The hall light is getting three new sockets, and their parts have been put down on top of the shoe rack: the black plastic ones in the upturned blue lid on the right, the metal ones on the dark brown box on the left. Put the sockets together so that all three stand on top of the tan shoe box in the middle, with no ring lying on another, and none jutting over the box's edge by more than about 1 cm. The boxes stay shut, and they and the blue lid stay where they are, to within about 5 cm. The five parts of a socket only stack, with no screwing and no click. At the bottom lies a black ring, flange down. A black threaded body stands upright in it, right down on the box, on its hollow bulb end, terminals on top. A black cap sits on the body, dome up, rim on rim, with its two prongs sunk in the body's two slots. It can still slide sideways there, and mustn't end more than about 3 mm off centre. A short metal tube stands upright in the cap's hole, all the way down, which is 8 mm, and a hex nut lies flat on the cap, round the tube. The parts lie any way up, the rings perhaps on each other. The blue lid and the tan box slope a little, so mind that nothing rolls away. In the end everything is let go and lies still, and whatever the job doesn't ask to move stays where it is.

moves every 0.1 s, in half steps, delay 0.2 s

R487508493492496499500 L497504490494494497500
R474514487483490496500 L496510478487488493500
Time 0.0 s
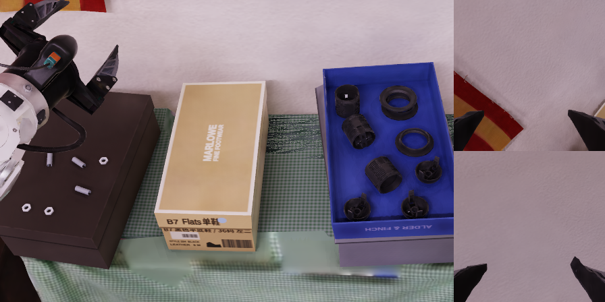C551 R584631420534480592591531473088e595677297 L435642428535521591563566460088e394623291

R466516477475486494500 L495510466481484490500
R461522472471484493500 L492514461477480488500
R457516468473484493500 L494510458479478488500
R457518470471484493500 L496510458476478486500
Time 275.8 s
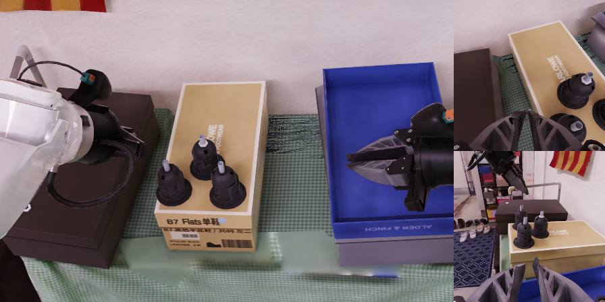C551 R513682392410534527529500596015e597646301 L443685412528578556590500456011e407615302

L563490467509500493490
L559496468507502493490
L555504470507502493490
L547510473507500493490
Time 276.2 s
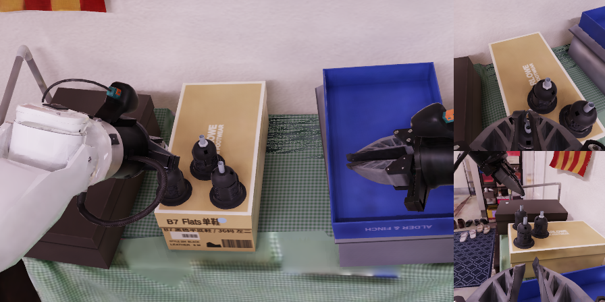C551 R513682392410534527529500596015e597646301 L454683406531573561589499455011e404613298

L544512473506502495490
L534508480506500495490
L523502488
L517504490
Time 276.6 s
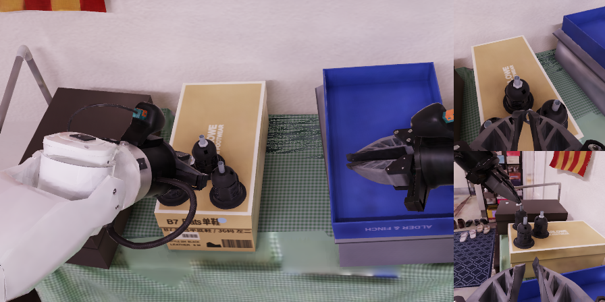C551 R513682392410534527529500596015e597646301 L462685402533569565590498456011e403614296

L517504492504502498490
L517506492
L513508493
L513508493502500498490
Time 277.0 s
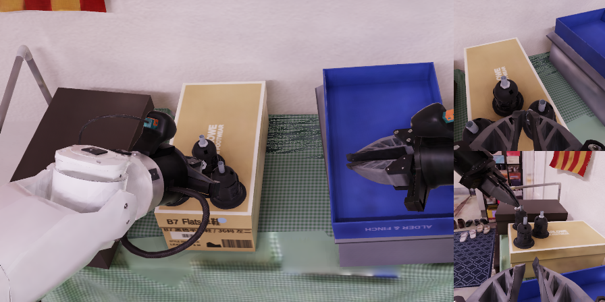C551 R513682392410534527529500596015e597646301 L465686400534567566589498455011e402614296

L515508490
L515508490502500498490
L512506495
L506504495
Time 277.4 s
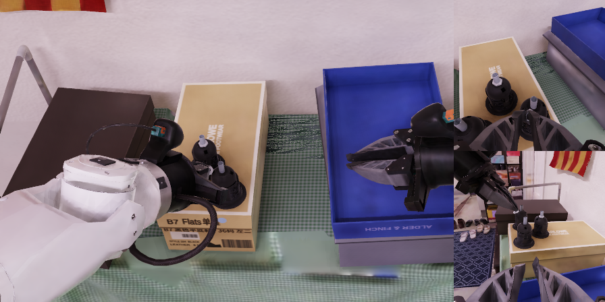C551 R513682392410534527529500596015e597646301 L467687399535566567589498455011e402614296

hold
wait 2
L505500510
L510500517
L510504521
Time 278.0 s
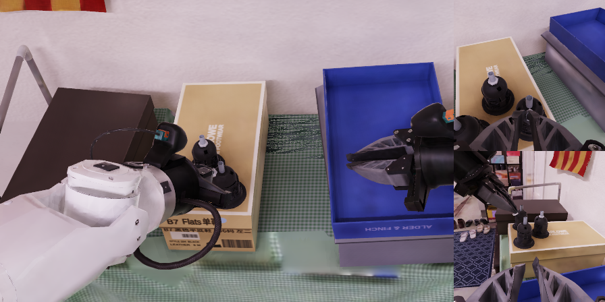C551 R513682392410534527529500596015e597646301 L468688399535566567589497455011e403615297

L510506519
L507506511
L507506507
L505506506
